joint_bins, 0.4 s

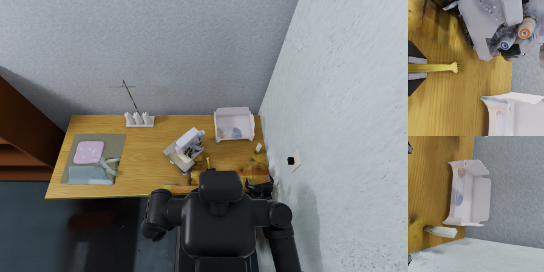R joints 68 -10 -7 -148 -8 2 3, 253 -229 158, 95 14 -29, 16 -99 2, 107. L joints 6 21 -57 -115 31 14 72, 322 26 28, 85 13 -51, 15 -99 0, 12. Camera -155 39 1379, 47 2 -88, 1 -100 -1

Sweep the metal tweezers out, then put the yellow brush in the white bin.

128 128 128 128 128 128 128 255 137 148 128 113 129 125 121 0
